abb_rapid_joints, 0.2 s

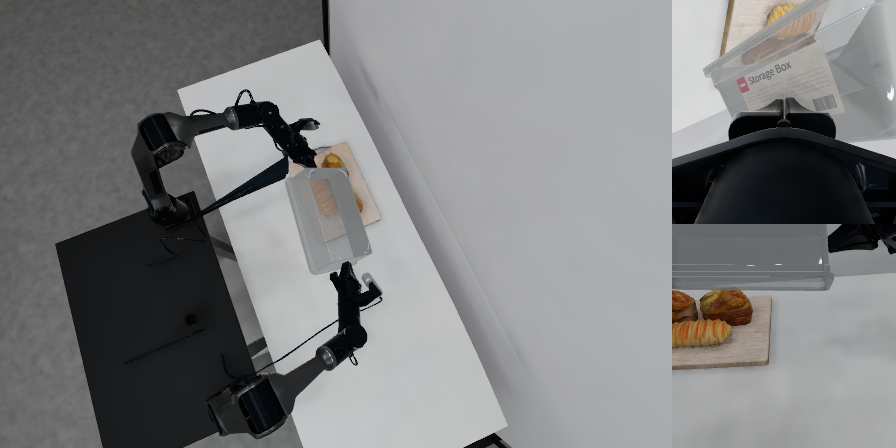R joints 2 119 -72 82 50 -64, 438 -81 222, 31 80 -51, -37 60 71, 0. L joints 8 114 -83 -47 55 -1, 459 234 235, 34 -57 -74, -44 61 -67, 0. Camera 374 -150 1183, 8 20 -98, 92 -38 0
T_ROB_R: MoveAbsJ [2.2,118.7,-72.5,81.9,50.5,-63.9], vmax, fine, tool0;
T_ROB_R: g_MoveTo 0.0;
T_ROB_L: MoveAbsJ [8.2,113.9,-82.8,-47.3,55.5,-0.6], vmax, fine, tool0;
T_ROB_L: g_MoveTo 0.0;

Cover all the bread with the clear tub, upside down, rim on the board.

T_ROB_R: MoveAbsJ [7.3,125.6,-81.8,87.3,49.9,-78.5], vmax, fine, tool0;
T_ROB_L: MoveAbsJ [13.3,115.8,-86.6,-43.9,57.8,22.3], vmax, fine, tool0;
